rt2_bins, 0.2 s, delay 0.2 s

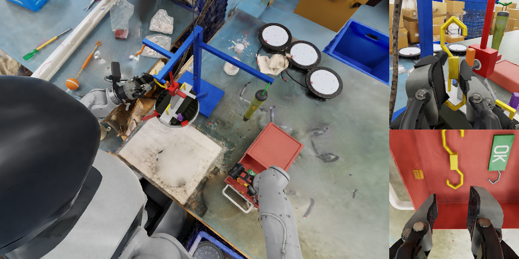R 360 -410 90, 0 -1 -100, 99 -11 0, 33. L 432 154 332, 76 -60 25, -64 -77 10, 11. Camera 190 -218 992, 25 18 -95, 58 -81 0

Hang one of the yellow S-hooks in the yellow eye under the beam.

0 128 128 128 128 128 128 185 125 113 141 121 112 116 255
